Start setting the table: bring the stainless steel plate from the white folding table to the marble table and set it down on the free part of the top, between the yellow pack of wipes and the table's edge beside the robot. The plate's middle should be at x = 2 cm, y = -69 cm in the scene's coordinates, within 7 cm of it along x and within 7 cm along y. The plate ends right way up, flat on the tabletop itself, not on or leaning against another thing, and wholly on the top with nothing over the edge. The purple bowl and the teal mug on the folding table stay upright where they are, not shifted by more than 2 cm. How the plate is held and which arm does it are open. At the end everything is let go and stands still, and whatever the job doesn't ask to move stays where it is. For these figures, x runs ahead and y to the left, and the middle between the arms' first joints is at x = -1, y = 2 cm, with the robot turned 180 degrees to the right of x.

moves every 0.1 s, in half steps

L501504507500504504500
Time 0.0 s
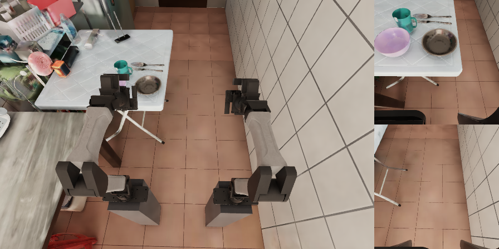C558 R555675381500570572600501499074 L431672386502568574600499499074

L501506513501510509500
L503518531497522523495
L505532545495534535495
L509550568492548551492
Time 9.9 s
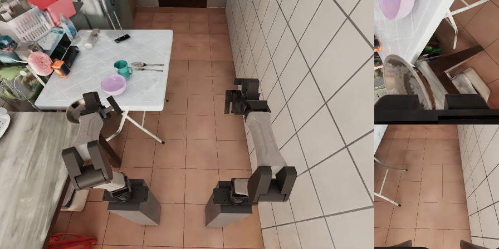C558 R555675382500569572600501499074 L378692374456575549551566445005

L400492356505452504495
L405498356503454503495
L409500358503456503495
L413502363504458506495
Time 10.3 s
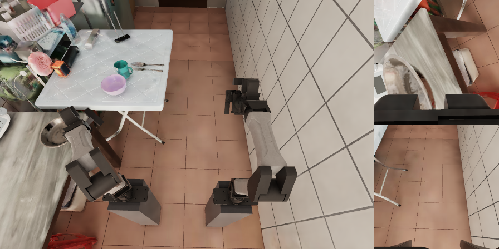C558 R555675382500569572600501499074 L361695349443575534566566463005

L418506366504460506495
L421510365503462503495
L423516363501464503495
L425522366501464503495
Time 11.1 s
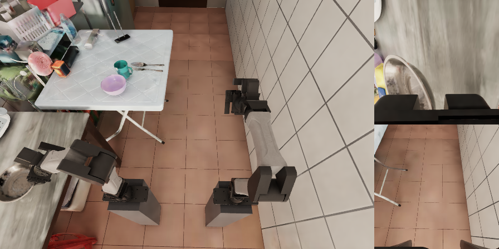C558 R555675382500569572600501499074 L334706303431573502573569502005

L472562435500486496495
L483564452500494496495
L492558473
L497552486
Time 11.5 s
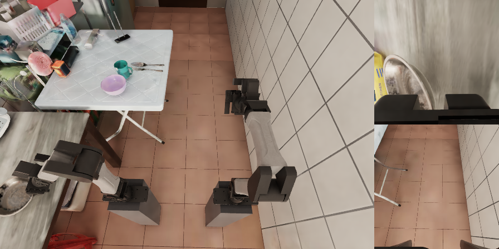C558 R555675382500569572600501499074 L331716295432573498573568507005

L500544494
L499536497
L499522497
L500510496
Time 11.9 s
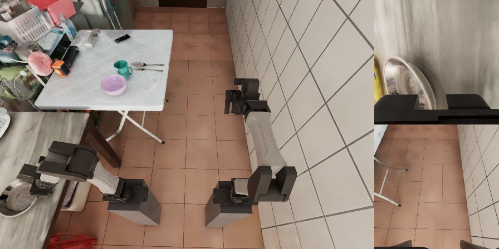C558 R555675382500569572600501499074 L331721295433574499574567506005

L499502497
L497502497
L497500497
L499502497
L500502496
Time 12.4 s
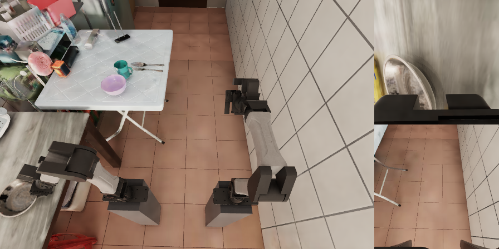C558 R555675382500569572600501499074 L331721295432574499574567506005

hold
hold
L500500500500500500525
L499500502500500500525
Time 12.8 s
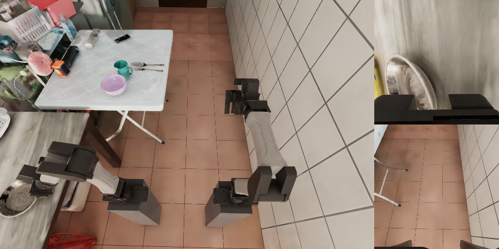C558 R555675382500569572600501499074 L331721294432574499574568505020

L500500500500500500520
hold
hold
hold
L506494500500500500513
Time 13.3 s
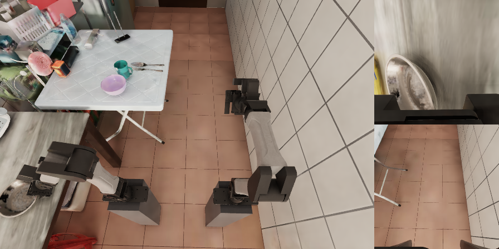C558 R555675382500569572600501499074 L331721294432574499573568505033

L513488501500500500513
L528468500500500500522
L542446502499500502515
L555420503500498504522
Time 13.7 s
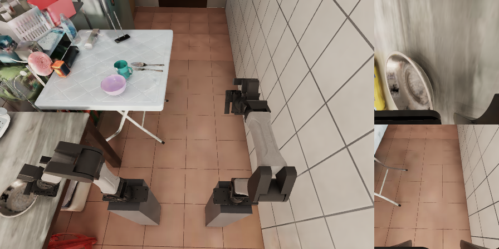C558 R555675382500569572600501499074 L336717294435576499576565505064

L559408502501498507513
L551406503501498509506
L543412505501498509500
L531436504501498507500
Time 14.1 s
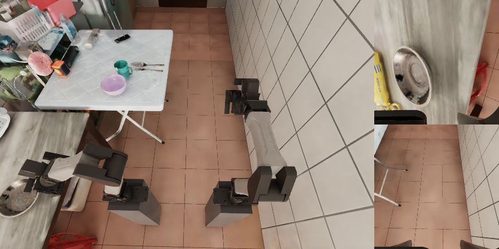C558 R555675382500569572600501499074 L347707294436577500577564504073

L512440503502496512500
L497450503501496513500
L492458503500496511500
L490462503500496511500
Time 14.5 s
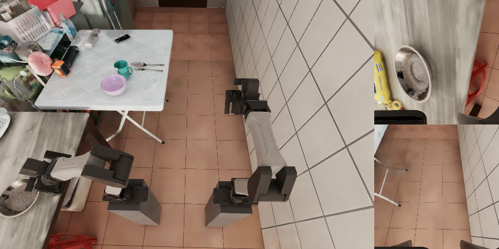C558 R555675382500569572600501499074 L349705294436577500577564504073

L490462503500496511500
L490462503500496511500
L490462503502498512500
L491466501501498509500
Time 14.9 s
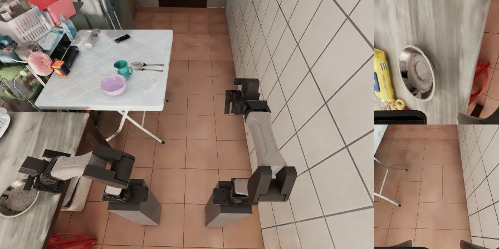C558 R555675382500569572600501499074 L348703294434575499575566505073

L494480500
L498494499
hold
hold
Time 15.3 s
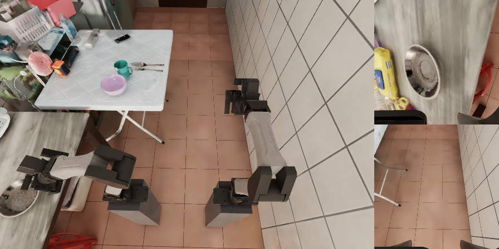C558 R555675382500569572600501499074 L347700294432574499573568505073

hold
hold
hold
hold
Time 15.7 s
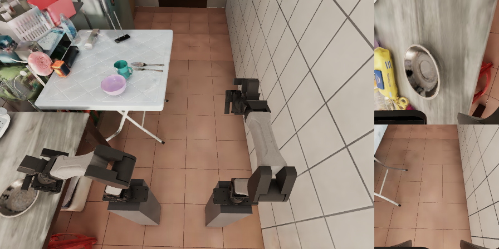C558 R555675382500569572600501499074 L347700294432574499574568505073

hold
hold
hold
hold
